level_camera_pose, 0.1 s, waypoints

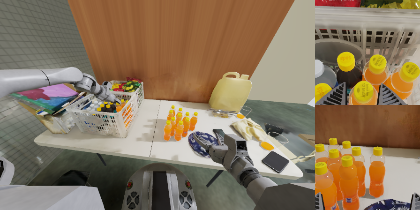R 272 416 331, -2 37 93, 100 1 2, 119. L -351 418 675, 8 77 64, 99 0 -13, 45. Base. Camera 600, 0 55 84, 100 -1 0
R568604333498537593600501502119 L412604419508577564599500487045 B500500500

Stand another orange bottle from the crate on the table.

L412604419508576564599500486000
